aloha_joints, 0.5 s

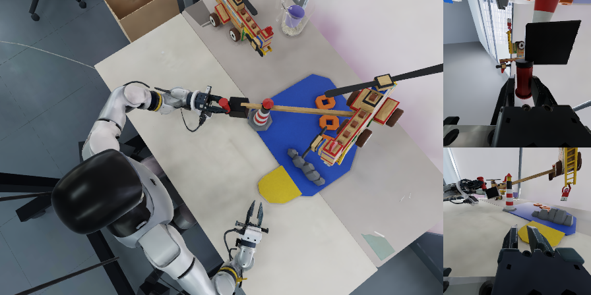R joints -6 -68 65 23 83 -71 37, 244 -226 72, 81 59 -2, 59 -81 3, 15. L joints -57 48 -101 28 70 59 46, 359 72 136, 54 -81 23, 84 53 -10, 23. Camera 177 -135 900, 11 15 -98, 78 -63 0
[-1.003, 0.838, -1.756, 0.490, 1.215, 1.037, 0.803, 0.28, -0.097, -1.192, 1.142, 0.409, 1.452, -1.231, 0.642, 0.19]

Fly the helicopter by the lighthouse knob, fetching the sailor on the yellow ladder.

[-1.093, 0.944, -1.770, 0.388, 1.096, 0.783, 0.617, 0.00, -0.097, -1.192, 1.142, 0.409, 1.452, -1.231, 0.642, 0.19]
